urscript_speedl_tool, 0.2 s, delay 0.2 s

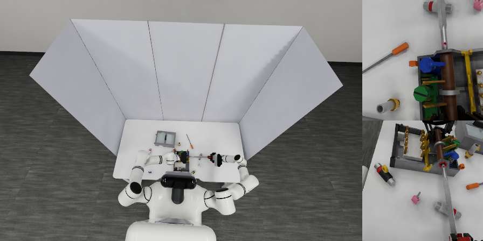R 275 1418 438, -50 81 31, 3 -34 94, 15. L -6 1450 454, 17 92 35, -3 36 -93, 21. Camera 1504, 1 87 50, 100 -1 0

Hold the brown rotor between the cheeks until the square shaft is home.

speedl(in_tool([0.017, 0.000, 0.009, 0.00, 0.00, 0.00]), a=5) # right
rq_move(255) # right
speedl(in_tool([-0.001, 0.004, 0.001, 0.00, 0.00, 0.00]), a=5) # left
rq_move(216) # left
